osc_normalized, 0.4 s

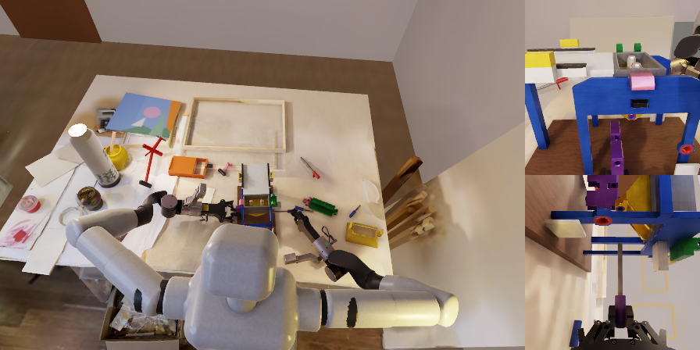R 389 -151 71, 79 61 0, 0 0 100, 12. L 399 76 30, 12 -96 -26, -99 -12 0, 14. Camera -195 -36 1152, 57 1 -82, 6 -100 3

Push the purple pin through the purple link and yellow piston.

[0.000, 0.000, 0.000, 0.000, 0.000, 0.000, 0.98, 0.010, -0.088, 0.001, 0.000, 0.000, 0.000, 1.00]
